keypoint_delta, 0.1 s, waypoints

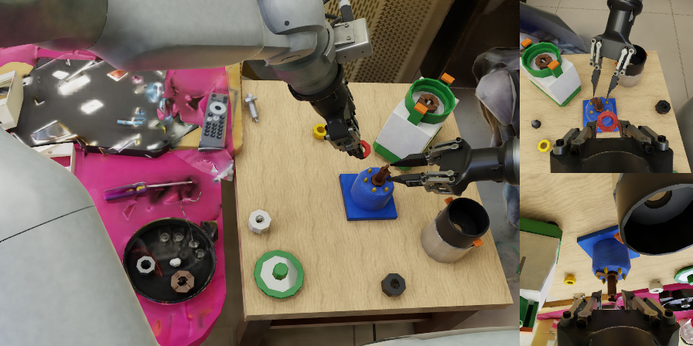R 330 765 484, -72 65 24, -31 0 -95, 28. L 240 679 469, 54 84 3, 6 0 -100, 29. Camera 869, 12 85 51, 99 -14 0

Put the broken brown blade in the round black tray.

R487511503501500504498500496 L501500500497501529501501470
